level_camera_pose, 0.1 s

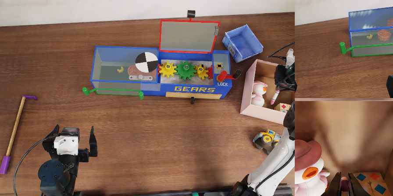R 466 813 363, -3 100 -3, 96 2 -29, 10. L -227 715 185, -2 29 96, 99 13 -2, 99. Camera 885, -1 93 37, 100 1 0
R616703341497600497596502471010 L443679296498529596599513498099

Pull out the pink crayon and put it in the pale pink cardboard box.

R617705341499600495596500472000
